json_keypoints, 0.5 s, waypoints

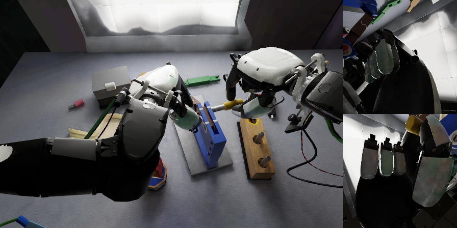R 440 -96 136, -7 80 -59, -96 -21 -17, 15, tips 47 91 67, 47 51 70, 23 73 8, 36 71 -7, 49 71 -22. L 424 -5 136, 21 -81 -54, 97 24 2, 26, tips 28 -99 75, 28 -46 78, 18 -73 13, 35 -70 1, 50 -70 -13. Camera 166 30 500, 57 2 -82, -2 -100 -4
{"right": {"points": [448.4, -192.1, 206.8, 456.6, -92.1, 138.7, 423.4, -99.5, 132.7], "thumb": [47.5, 91.3, 67.2], "index": [47.2, 51.5, 70.3], "middle": [23.2, 72.7, 8.4], "ring": [36.3, 71.4, -7.3], "little": [49.0, 71.2, -21.7]}, "left": {"points": [398.2, 92.6, 200.6, 445.9, 0.5, 136.0, 401.3, -10.5, 135.2], "thumb": [27.9, -99.2, 75.4], "index": [27.7, -45.5, 78.2], "middle": [17.8, -73.2, 12.6], "ring": [34.7, -70.1, 1.2], "little": [50.4, -70.4, -13.2]}}

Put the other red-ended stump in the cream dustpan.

{"right": {"points": [448.4, -192.1, 206.8, 449.6, -93.7, 137.4, 430.4, -97.9, 133.9], "thumb": [47.5, 91.7, 67.3], "index": [47.2, 51.3, 70.4]}, "left": {"points": [415.2, 86.7, 201.8, 440.4, 1.6, 116.9, 391.7, -10.6, 130.6], "thumb": [27.9, -98.9, 75.4], "index": [27.7, -45.6, 78.1]}}
